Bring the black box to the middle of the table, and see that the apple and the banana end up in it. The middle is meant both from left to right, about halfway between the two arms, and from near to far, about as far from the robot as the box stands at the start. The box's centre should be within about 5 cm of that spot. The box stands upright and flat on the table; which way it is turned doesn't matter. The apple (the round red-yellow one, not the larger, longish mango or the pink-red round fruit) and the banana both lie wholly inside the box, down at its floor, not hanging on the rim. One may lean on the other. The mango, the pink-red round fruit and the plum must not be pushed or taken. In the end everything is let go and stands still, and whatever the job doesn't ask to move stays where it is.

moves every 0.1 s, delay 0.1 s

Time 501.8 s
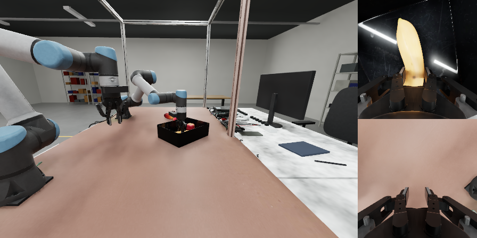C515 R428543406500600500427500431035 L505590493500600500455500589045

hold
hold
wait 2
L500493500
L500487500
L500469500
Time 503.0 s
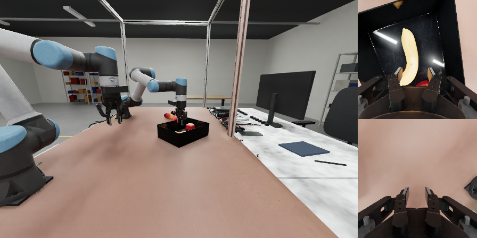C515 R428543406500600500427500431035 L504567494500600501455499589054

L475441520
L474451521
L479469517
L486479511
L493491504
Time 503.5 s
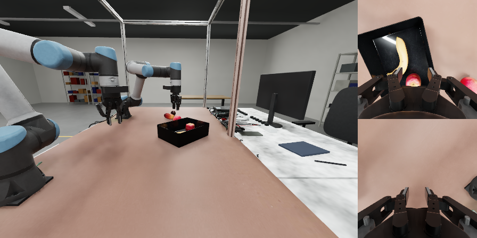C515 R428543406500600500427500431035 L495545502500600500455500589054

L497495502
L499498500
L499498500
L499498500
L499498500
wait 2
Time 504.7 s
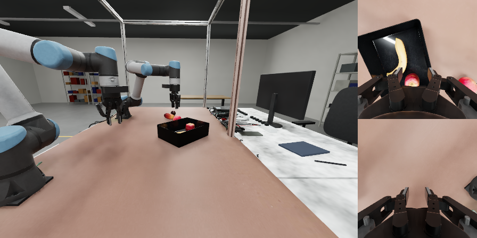C515 R428543406500600500427500431035 L493543503500600500455500589054

hold
hold
hold
hold
hold
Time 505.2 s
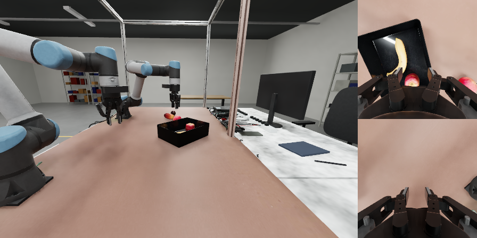C515 R428543406500600500427500431035 L493543503500600500455500589054

done
